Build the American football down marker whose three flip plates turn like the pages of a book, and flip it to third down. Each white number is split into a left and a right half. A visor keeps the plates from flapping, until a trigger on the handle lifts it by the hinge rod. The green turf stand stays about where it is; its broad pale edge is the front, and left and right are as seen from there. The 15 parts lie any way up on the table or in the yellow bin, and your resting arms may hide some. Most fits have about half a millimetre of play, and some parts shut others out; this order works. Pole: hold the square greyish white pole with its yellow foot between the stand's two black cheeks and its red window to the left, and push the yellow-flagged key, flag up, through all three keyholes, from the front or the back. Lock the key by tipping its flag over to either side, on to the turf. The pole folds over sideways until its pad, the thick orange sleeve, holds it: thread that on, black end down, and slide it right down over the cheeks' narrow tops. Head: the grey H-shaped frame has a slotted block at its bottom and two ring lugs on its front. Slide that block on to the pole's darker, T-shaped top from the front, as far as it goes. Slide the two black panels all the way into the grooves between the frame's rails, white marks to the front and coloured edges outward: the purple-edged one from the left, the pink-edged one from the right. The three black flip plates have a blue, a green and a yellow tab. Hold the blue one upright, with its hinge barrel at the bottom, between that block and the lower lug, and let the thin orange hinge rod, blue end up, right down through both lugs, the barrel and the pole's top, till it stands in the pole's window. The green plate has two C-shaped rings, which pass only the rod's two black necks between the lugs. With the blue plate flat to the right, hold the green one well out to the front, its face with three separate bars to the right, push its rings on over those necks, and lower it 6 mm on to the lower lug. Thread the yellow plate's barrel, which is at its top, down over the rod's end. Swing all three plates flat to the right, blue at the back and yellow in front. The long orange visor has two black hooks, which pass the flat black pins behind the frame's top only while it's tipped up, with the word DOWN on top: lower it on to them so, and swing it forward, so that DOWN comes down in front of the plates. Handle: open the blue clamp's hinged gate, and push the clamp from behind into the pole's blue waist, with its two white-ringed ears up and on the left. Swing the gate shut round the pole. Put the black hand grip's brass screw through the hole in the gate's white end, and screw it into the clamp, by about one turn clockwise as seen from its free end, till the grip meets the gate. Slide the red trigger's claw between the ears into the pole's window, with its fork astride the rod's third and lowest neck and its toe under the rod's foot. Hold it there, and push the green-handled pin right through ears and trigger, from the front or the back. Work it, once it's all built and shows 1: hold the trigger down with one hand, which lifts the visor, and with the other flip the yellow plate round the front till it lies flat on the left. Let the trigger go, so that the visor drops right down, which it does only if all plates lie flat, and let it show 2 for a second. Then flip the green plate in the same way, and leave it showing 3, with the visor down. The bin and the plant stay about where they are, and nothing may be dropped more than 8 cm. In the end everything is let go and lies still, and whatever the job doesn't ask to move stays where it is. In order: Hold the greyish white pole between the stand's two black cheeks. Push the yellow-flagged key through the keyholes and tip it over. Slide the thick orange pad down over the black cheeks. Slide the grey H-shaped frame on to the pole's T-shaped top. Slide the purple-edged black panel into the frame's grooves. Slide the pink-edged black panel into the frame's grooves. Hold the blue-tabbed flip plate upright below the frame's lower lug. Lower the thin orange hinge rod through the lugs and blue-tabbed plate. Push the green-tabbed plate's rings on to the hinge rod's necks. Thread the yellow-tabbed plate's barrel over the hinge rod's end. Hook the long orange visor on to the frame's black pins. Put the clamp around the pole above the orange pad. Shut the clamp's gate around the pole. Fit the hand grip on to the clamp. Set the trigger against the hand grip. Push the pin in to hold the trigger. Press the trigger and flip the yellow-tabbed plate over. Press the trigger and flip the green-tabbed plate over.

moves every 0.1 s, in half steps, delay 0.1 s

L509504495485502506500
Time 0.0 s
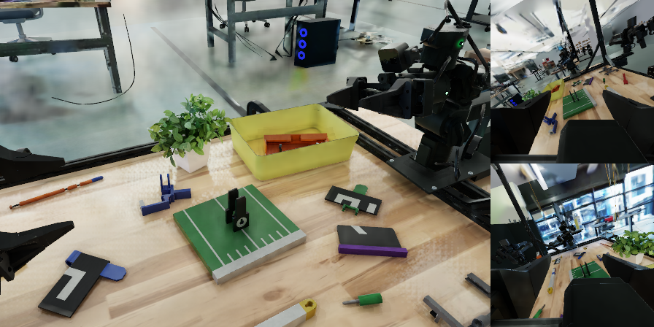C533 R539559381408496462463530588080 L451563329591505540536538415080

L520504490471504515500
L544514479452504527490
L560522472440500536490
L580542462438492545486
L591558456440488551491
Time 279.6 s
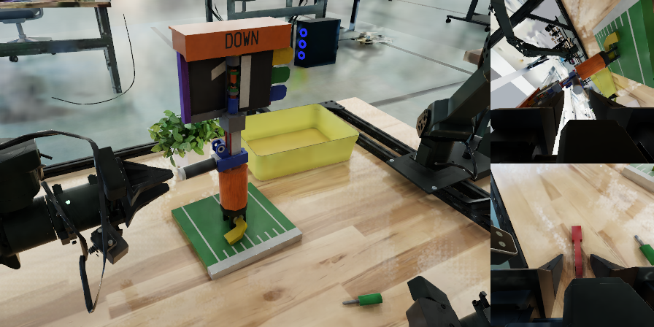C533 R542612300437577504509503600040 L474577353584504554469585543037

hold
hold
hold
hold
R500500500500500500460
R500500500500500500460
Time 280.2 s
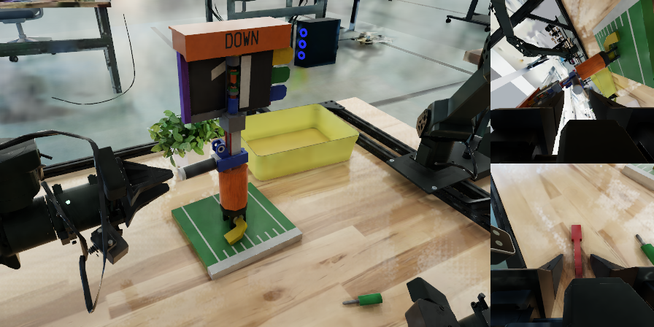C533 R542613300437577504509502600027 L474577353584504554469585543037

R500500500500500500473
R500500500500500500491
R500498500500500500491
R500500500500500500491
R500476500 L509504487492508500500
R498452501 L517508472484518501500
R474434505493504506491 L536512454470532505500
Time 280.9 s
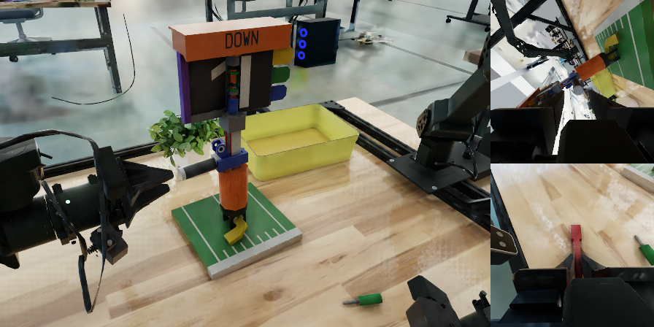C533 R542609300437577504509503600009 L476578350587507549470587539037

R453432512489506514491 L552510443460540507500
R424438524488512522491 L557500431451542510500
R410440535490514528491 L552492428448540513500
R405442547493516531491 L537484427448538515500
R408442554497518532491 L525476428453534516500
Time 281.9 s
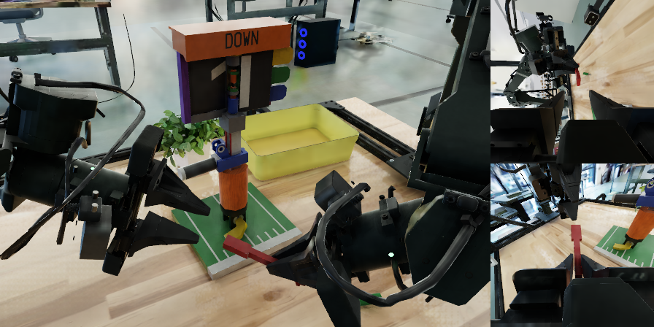C533 R506581320412545517528517595009 L489573325594535493465594495037

R494494508
hold
hold
hold
L520504496501498502500
L538514495
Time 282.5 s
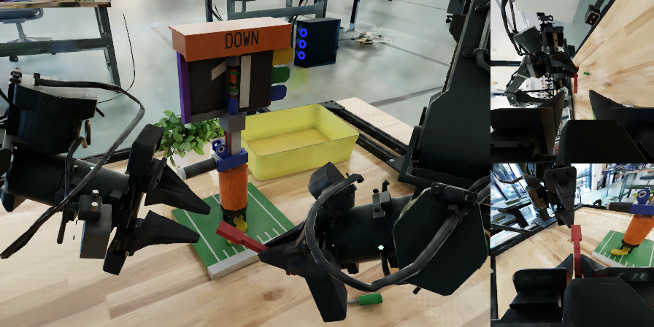C533 R506580321412544519529517594009 L490573325593535493465593495037

L546514495
L543512498501498502500
L533508499
L523504500
L511504501500500500463
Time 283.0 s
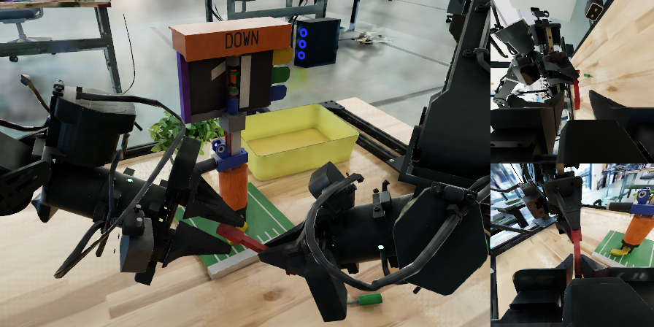C533 R506580321412544519529517594009 L499577324593537494463593495037

L504502499498500501463
L500498500500500500476
L501498502500500500494
L501500502500500500494
L500498500499500498494
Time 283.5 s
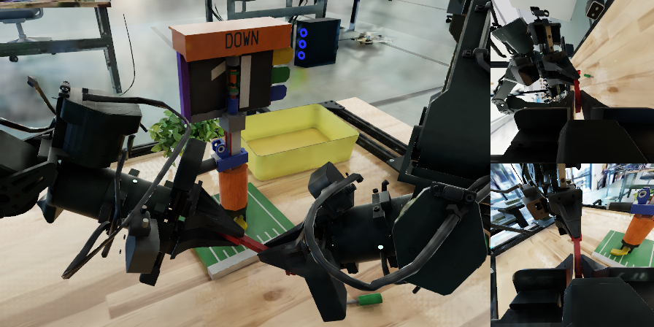C533 R505580321412544519529517594010 L500577324593537494463593495007

hold
hold
hold
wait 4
R500500500500500500526
R502500499500500500526
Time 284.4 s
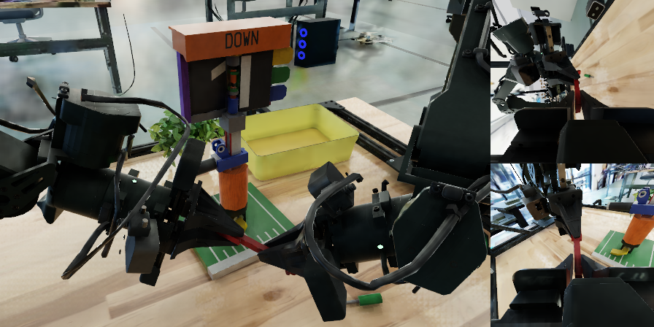C533 R505580321412544519529517594013 L500577324593536494463593495007

R522488496500500500521
R543478491
R553474489
R551476489
R530486495 L480498518502484501494
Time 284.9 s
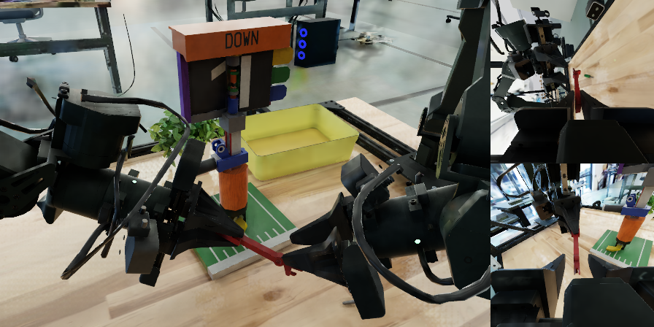C533 R514576320412544519528517594034 L500577324593536494463593495007

R510496497 L461498538506468505494
L435484563511446501494
L417470581516432497494
R517518501501494489500 L402458585519426492494
R536536502503486480500 L395454581518428491494
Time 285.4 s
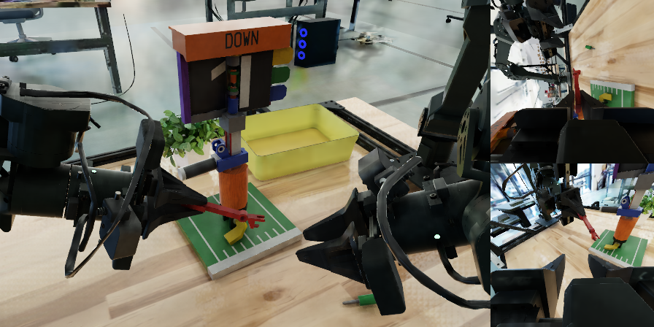C533 R517575319412545518528517595034 L484571339585534540467594490007

R562556507505478467500 L405462567516436489494
R583568511507474458500 L418470555513446488494
R592570517505472455506 L470488538507470494494
R594570522506472457506 L513502530501490498494
R593564527505474459505 L521504515
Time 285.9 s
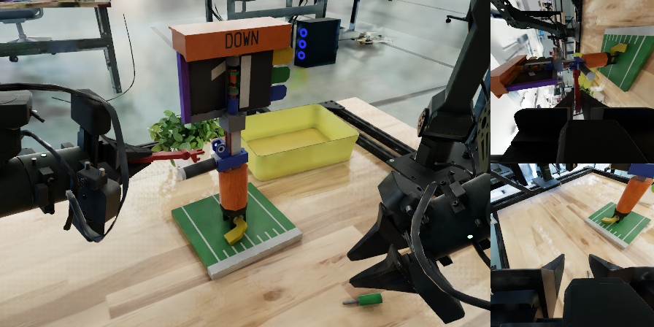C533 R535589322428569505513507599038 L470566351567524570477597489007

R593560531505476461500 L507500504
R574542526506482469500
R554530522503488476500
R526514511501494489500
R507506504
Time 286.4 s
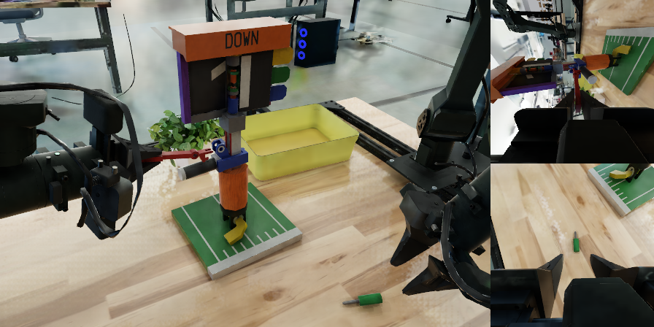C533 R553600328449586498499501600041 L472566352567524570477597489007

hold
hold
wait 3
R487520500
R474540497
R466550499
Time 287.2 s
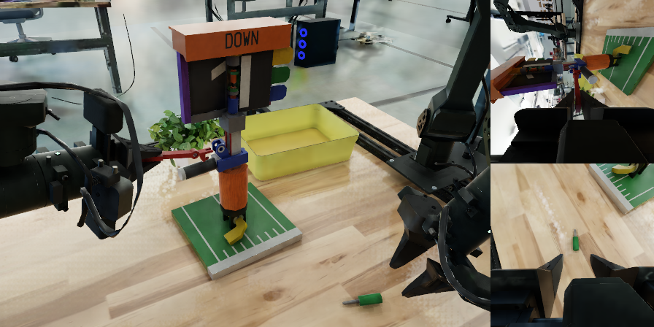C533 R552603329449586498498502600041 L472566352567524570477597489007

R468548497
R482528497
R495508497
hold
hold
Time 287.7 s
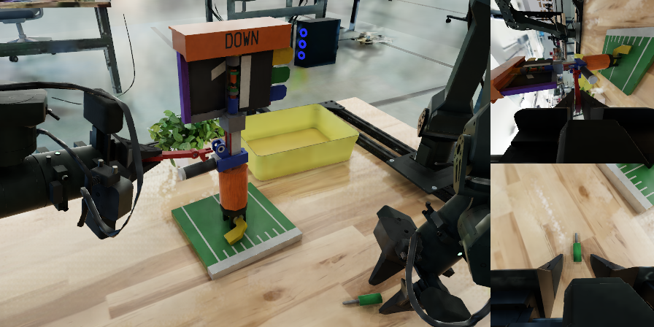C533 R547610328449586498497501600041 L472566352567524570477597489007

hold
R498504501
R496506499
R494508500
R496506501
R498506499
R498506499
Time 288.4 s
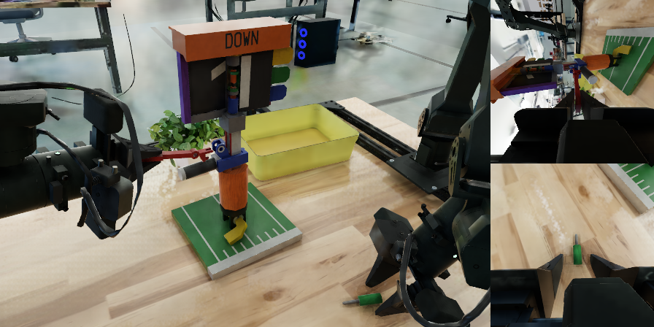C533 R546612328449586498498502600041 L472566352567524570477597489007

R498506501
R498506501
R501508502
R500508500
R502506499
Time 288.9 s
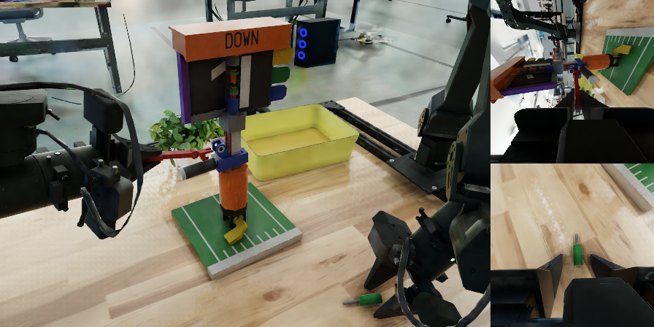C533 R546613328449586498498502600041 L472566352567524570477597489007

hold
R500500500
hold
hold
R500498500
R500494500
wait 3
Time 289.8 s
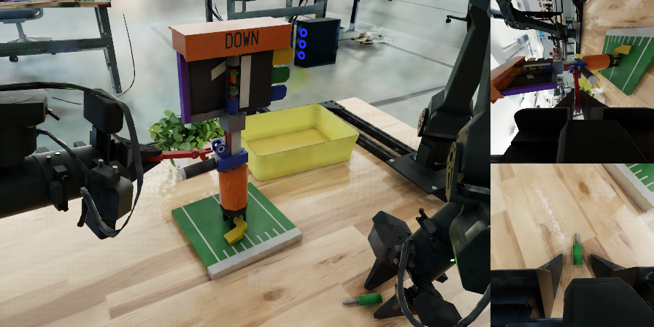C533 R546613328449586498498501600041 L472566352567524570477597489007

hold
hold
R499498498500500500460
R500498500500500500460
R500500500500500500472
R500502500500500500489
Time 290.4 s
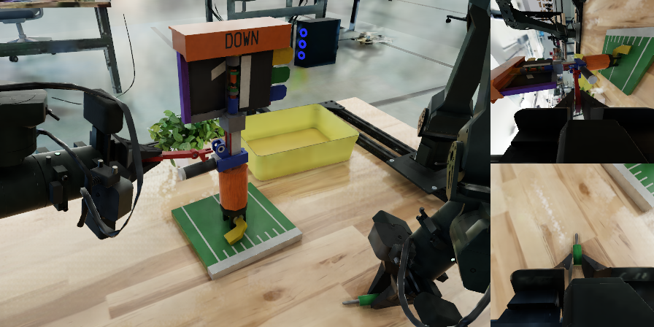C533 R546613328449586498498501600012 L472566352567524570477597489007

R500500500500500500489
R502500499500500500489
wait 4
R498470501
R496442501
R466428504492522507490
R437432506486544515490
R408430514479564521490
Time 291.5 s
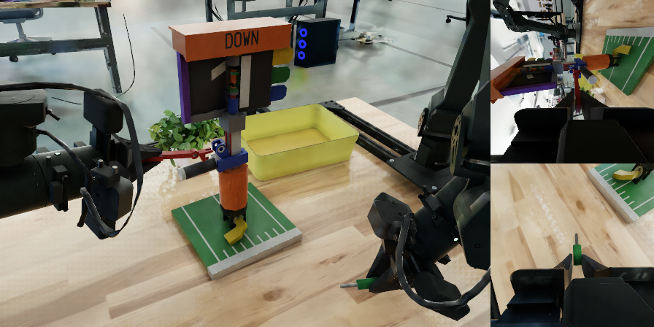C533 R541602329447585500506504600012 L472566352567524570477597489007

R397426524476572524490
R392424538475574528490
R394424544476572530490
R401422552474570533490
R405418559473570535490
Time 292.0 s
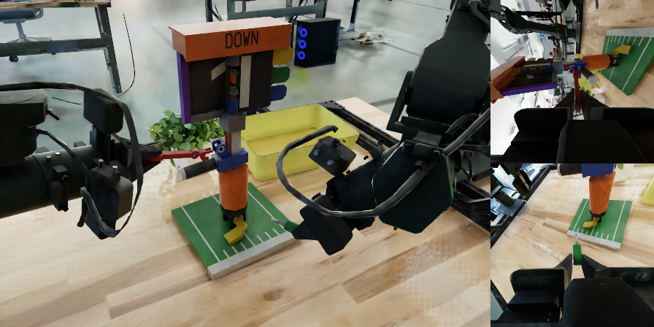C533 R515584336434572521558531575012 L472566352567524570477597489007

R421430559478558531490
R435442557483548526490
R458470548491524513490
R469486544497508505490
R484500523
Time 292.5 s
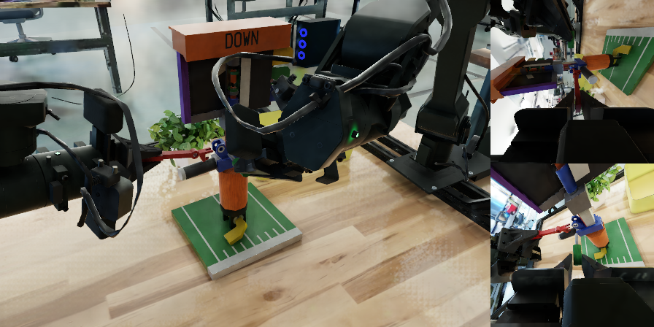C533 R499570350431562538573555542012 L472566352567524570477597489007

R496500507
hold
hold
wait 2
L498500501501500498494
L499502502501498498494
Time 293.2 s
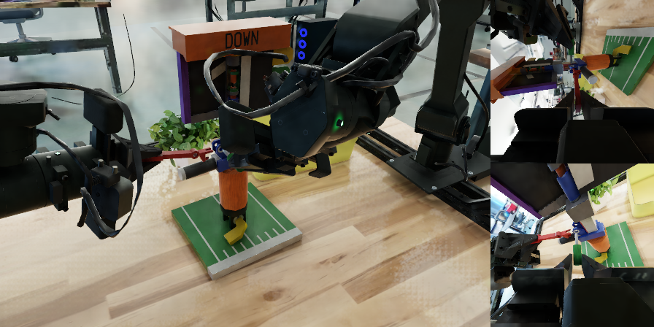C533 R497570352431562538572554543012 L472566352568523570478597489007

hold
hold
hold
hold
hold
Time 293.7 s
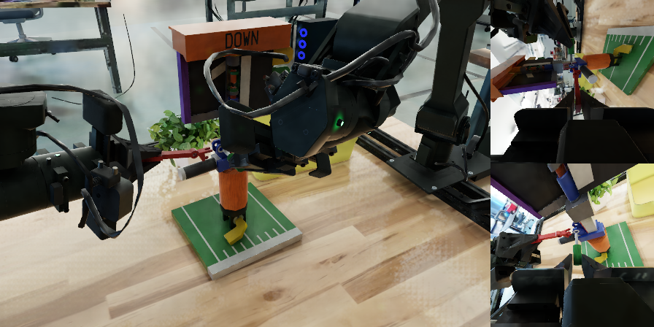C533 R497570352431562538572554543012 L472566353567523571478597490007

hold
hold
L503502503
L506500507501500498494
L508498506
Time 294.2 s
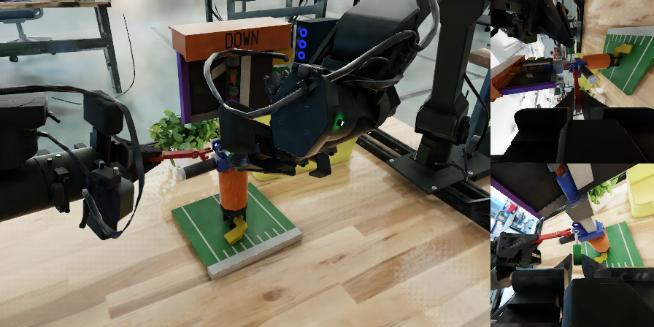C533 R497570352431562538572554543012 L472566353567522571479597490007

L508500506
L510500505
L510500505
L507500504
L507498504
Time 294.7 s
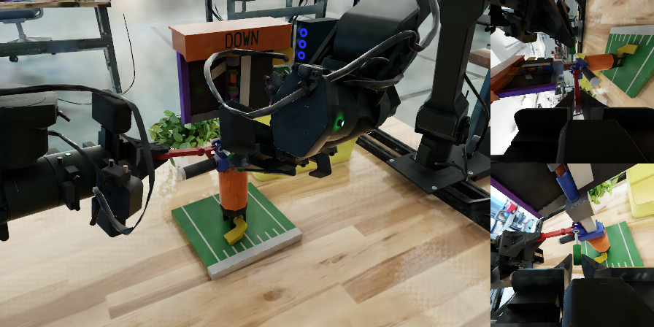C533 R498570352431562538572554543012 L474567355567521571479597490007

L509498503
L508500506
L507500504
L507500504
L507498504
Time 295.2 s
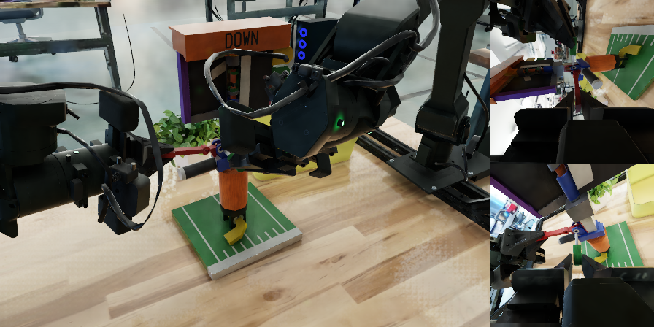C533 R498570352431562538572554543012 L476567356567522571479597490007

L510498505
L509498503
L507500504
L509498503
L510498505
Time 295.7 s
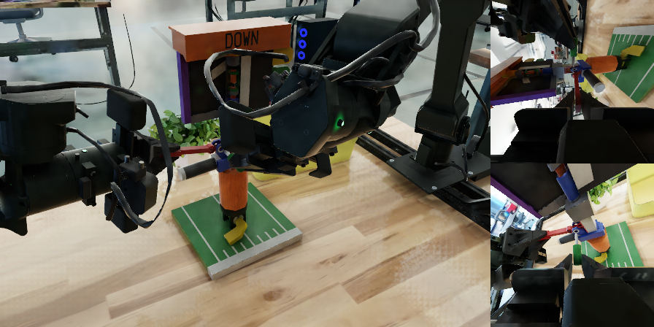C533 R498570352431562538572554543012 L478567357567522571479597490007

L507498504
L506498507
L510500505
L510500505
L507500504
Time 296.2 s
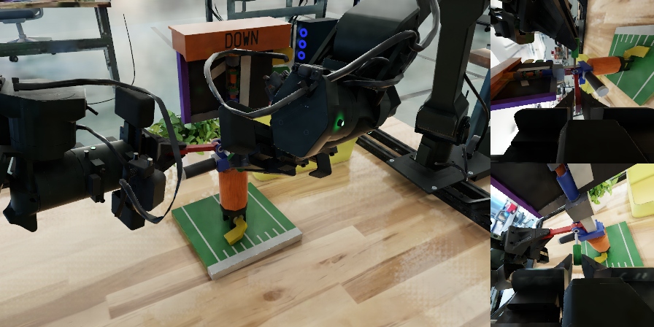C533 R498570352431562538572554543012 L480567358567522571479597490007

L503498503
hold
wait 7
R498502501498500499490
R497502503497498497490
hold
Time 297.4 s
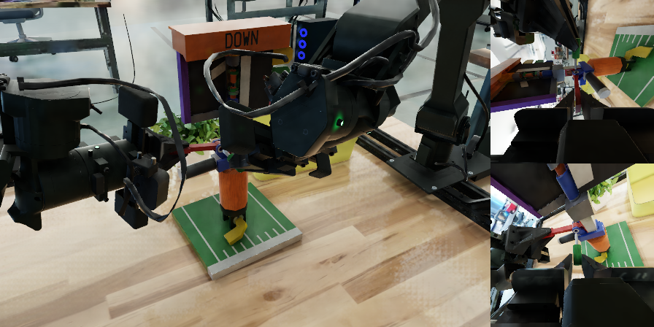C533 R497571352432563537573554543012 L481567358567521571479597490007

hold
hold
hold
hold
hold
L499500498
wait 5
R502502499501500498490 L502502499498500499494
hold
hold
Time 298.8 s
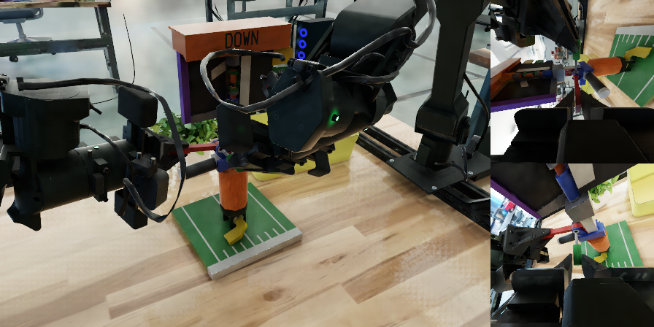C533 R497571353432564537573553543012 L481567358567522571480597490007

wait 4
R497500505
R496502507
R497502509
R498500507
R496498507
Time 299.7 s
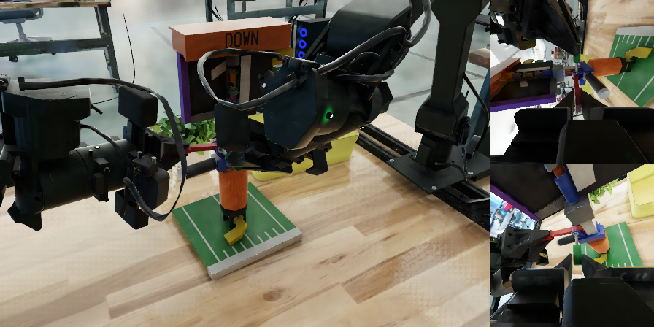C533 R497571354432564537573553543012 L481567358567522571480597489007

R496502507
R495500510
R495500506
R496500507
R496500507
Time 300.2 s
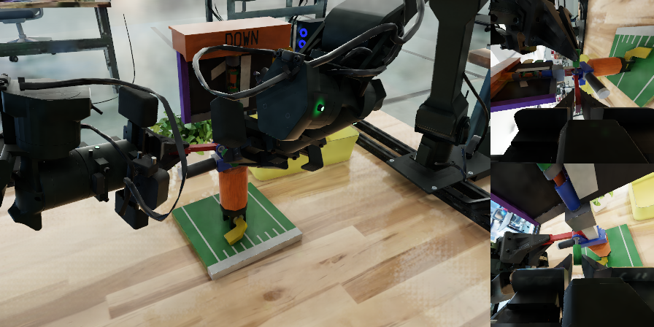C533 R495571356432564537573553543012 L481567358567522571480597489007

R496500507
R496500507
R496500507
R495500510
R496500507
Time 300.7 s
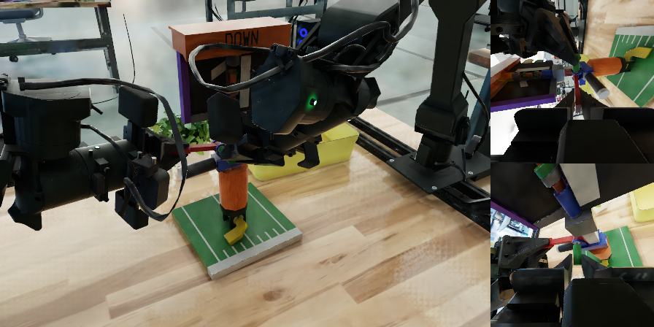C533 R494571358432564537573553543012 L481567358567522571480597489007

R496500507
hold
hold
hold
hold
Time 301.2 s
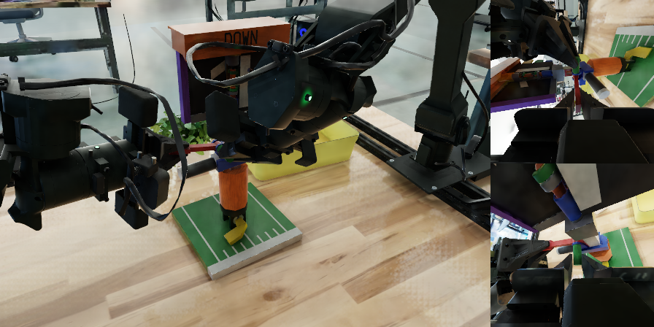C533 R494571359432564536573553543012 L481567358567522571480597489007

hold
R500500500 L499502498500500500516
R499500498 L500500500500500500516
R499498498499500498519 L487498485500500500513
R499500498499500498519 L471494471
R516484491500500500516 L466492464
R532470482 L466492468
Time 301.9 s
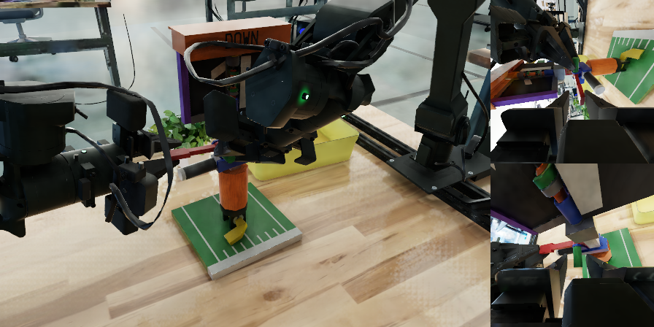C533 R494570358433565537574552543030 L477566353567522571480597490021

R539462478 L480496481
R538464480 L494498493
R521478487
R507490496
hold
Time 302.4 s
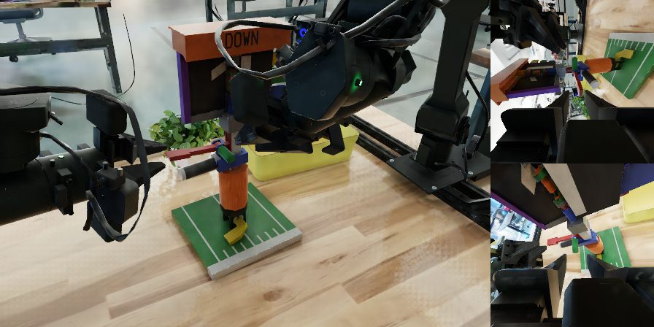C533 R501563355433564537574552543030 L474565351567522571480597490021

hold
hold
hold
R521486500488496501500 L502494506499496502489
R545470504478494502500 L507490510497492505489
R563456517466492506494 L507488510496490507482
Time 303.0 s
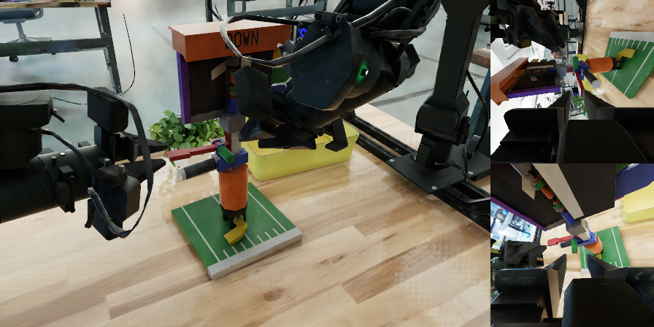C533 R504561355432566533573555542030 L475564352566522572479597489015

R571452529461490509494 L507486510498490509488
R570456546456488515491 L504492505499494504500
R566460556454486520494 L502496499
R561470565455486530491
R557474573456486540493
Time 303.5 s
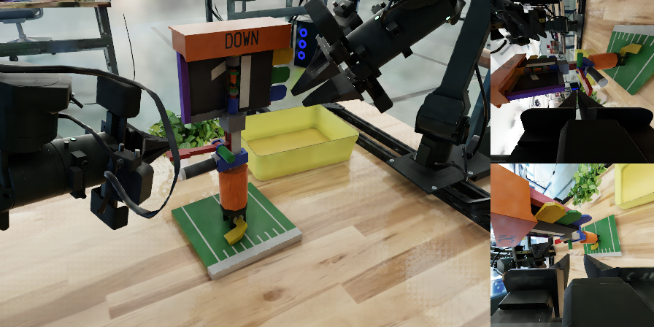C533 R522549367420560498558578521018 L476562353561525575476596487000

R541482569459486552491
R527484563462486561494
R495476547471486565495
R469466536477486565500
R455464526487488550494
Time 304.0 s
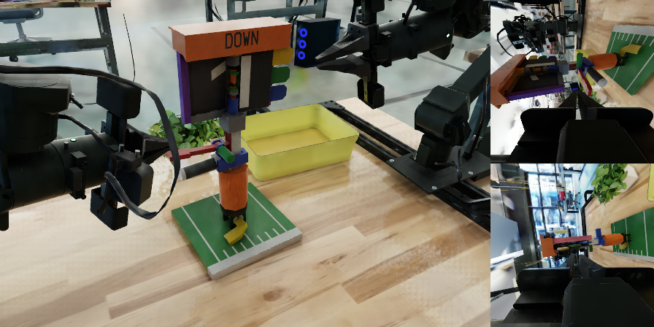C533 R526542381404514477514599500005 L476562353561526575476596487000

R452474520497492532500
R471484508500496515500
R490494503
hold
hold
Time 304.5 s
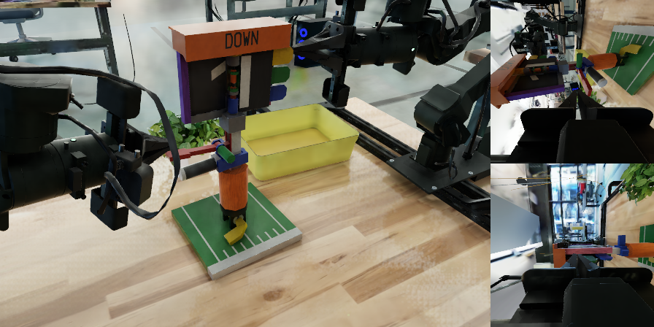C533 R519539384404496472496600497000 L476562353561526575476596486000

hold
hold
L503502503
L506504507
L507502508
L507500508
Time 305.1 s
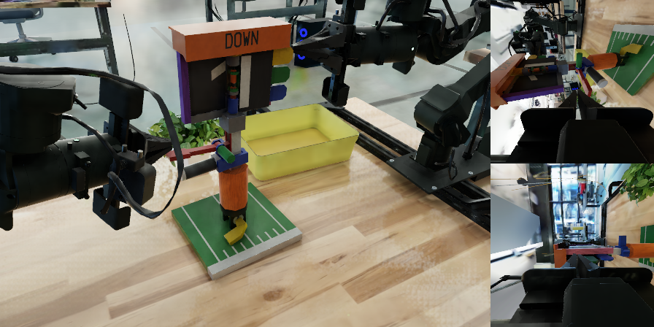C533 R519539384404496472496600497000 L476563354561526575476596486000

L507502508
L506500505
L503504503
L504506505
L504510505
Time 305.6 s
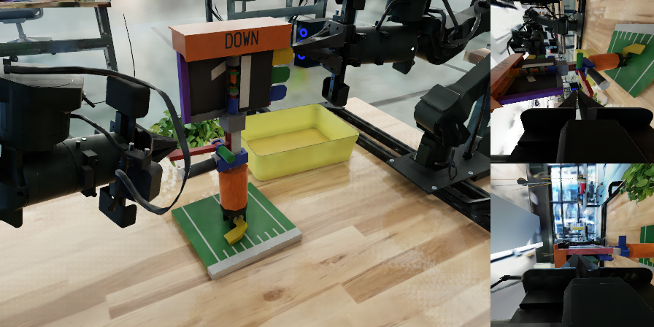C533 R519539384404496472496600497000 L478564356561526575477596486000

L503508503
L500508500
L498510501
L499512498
L499510498
